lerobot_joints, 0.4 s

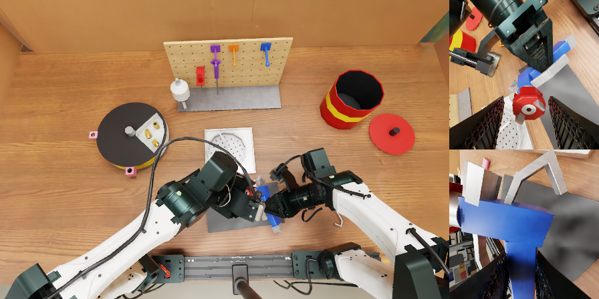R joints 13 78 30 -38 -46 -11, 155 -89 63, -12 72 -69, 38 -61 -70, 28. L joints -46 75 43 -22 20 66, 185 -28 131, 14 -65 -75, -85 32 -43, 57. Camera 68 26 801, 34 0 -94, -3 -100 -1
{"right_j1.pos": 13.2, "right_j2.pos": 78.3, "right_j3.pos": 29.7, "right_j4.pos": -37.8, "right_j5.pos": -46.3, "right_j6.pos": -11.1, "right_grip.pos": 29, "left_j1.pos": -46.0, "left_j2.pos": 74.6, "left_j3.pos": 43.0, "left_j4.pos": -21.9, "left_j5.pos": 20.5, "left_j6.pos": 65.6, "left_grip.pos": 58}

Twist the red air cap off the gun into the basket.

{"right_j1.pos": 13.2, "right_j2.pos": 78.3, "right_j3.pos": 29.7, "right_j4.pos": -37.8, "right_j5.pos": -46.3, "right_j6.pos": -11.1, "right_grip.pos": 0, "left_j1.pos": -46.1, "left_j2.pos": 74.6, "left_j3.pos": 42.0, "left_j4.pos": -21.0, "left_j5.pos": 20.3, "left_j6.pos": 65.6, "left_grip.pos": 58}
